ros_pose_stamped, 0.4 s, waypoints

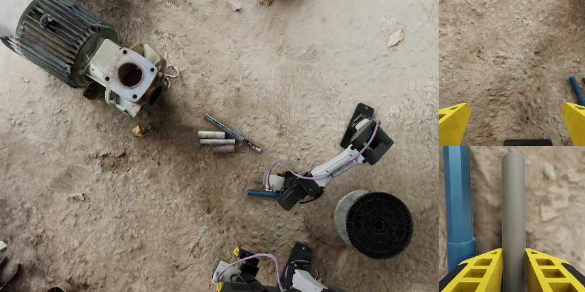R 202 36 17, 37 11 -92, 33 -94 2, 21. L 272 352 311, 47 0 -88, -2 -100 -1, 94. Camera 422 111 1404, 4 -8 -100, -90 -43 0
right_pose: {position: {x: 0.2022, y: 0.0355, z: 0.0169}, orientation: {x: -0.967, y: -0.164, z: -0.196, w: 0.024}}
right_gripper: {position: 0.0211}
left_pose: {position: {x: 0.2715, y: 0.3520, z: 0.3110}, orientation: {x: -0.970, y: 0.013, z: -0.244, w: 0.003}}
left_gripper: {position: 0.0944}

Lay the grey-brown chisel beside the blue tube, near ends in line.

right_pose: {position: {x: 0.2044, y: 0.0377, z: 0.0198}, orientation: {x: -0.965, y: -0.162, z: -0.203, w: 0.027}}
right_gripper: {position: 0.0000}
